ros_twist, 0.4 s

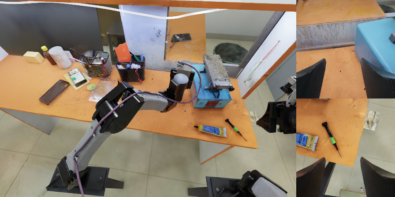R 223 -394 147, 65 11 -75, 15 -99 -2, 60. L 504 -115 83, 96 -26 -6, -26 -97 2, 59. Camera -21 8 624, 56 8 -83, 8 -100 -4

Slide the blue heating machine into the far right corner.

right_twist: {linear: {x: 0.000, y: 0.000, z: 0.000}, angular: {x: 0.00, y: 0.00, z: 0.00}}
right_gripper: {position: 0.060}
left_twist: {linear: {x: 0.020, y: -0.033, z: -0.035}, angular: {x: -0.01, y: 0.00, z: -0.01}}
left_gripper: {position: 0.060}
